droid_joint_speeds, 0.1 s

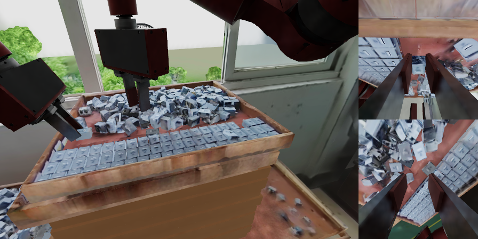R joints 46 122 -10 -15 -45 -118 -73, 447 3 65, 1 -1 -100, -80 -61 0, 33. L joints -45 66 15 -81 38 -81 32, 439 149 19, 2 -41 -91, 100 4 1, 19. Torso joints 331. Base. Head -14 30. Camera 85 -11 216, 85 -18 -49, -22 -97 -2

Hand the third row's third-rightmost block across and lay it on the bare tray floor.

[0.00, -0.10, 0.16, -0.16, -0.13, 0.01, 0.00, 0.64, 0.00, 0.00, 0.00, 0.00, 0.00, 0.00, 0.00, 1.00, 0.000, 0.000, 0.000, 0.00, 0.00, 0.00]
